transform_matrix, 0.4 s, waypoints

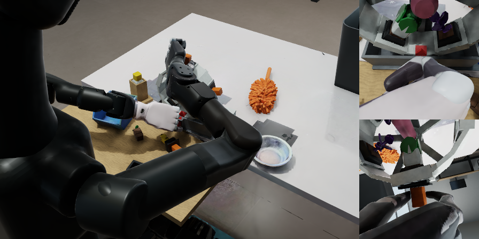R 578 39 254, 86 -2 -51, 15 96 22, 20, tips -14 91 166, -12 129 173, -20 99 121, -39 101 117, -57 106 111. L 494 40 43, 64 7 -76, 10 -99 0, 37, tips 8 97 164, 7 154 176, 24 114 117, 31 107 108, 55 106 110. Camera -214 -485 834, 62 44 -65, 57 -82 -2
right matrix: -0.486 0.154 0.861 0.578 0.271 0.962 -0.019 0.039 -0.831 0.224 -0.509 0.254; gripper: 0.020; thumb: -0.014 0.091 0.166; index: -0.012 0.129 0.173; middle: -0.020 0.099 0.121; ring: -0.039 0.101 0.117; little: -0.057 0.106 0.111
left matrix: 0.758 0.105 0.644 0.494 0.079 -0.994 0.069 0.040 0.648 -0.001 -0.762 0.043; gripper: 0.037; thumb: 0.008 0.097 0.164; index: 0.007 0.154 0.176; middle: 0.024 0.114 0.117; ring: 0.031 0.107 0.108; little: 0.055 0.106 0.110

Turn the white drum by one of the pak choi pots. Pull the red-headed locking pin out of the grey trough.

right gripper: 0.000
left matrix: 0.755 0.094 0.648 0.465 0.075 -0.996 0.057 0.032 0.651 0.005 -0.759 0.072; gripper: 0.041; thumb: 0.008 0.098 0.164
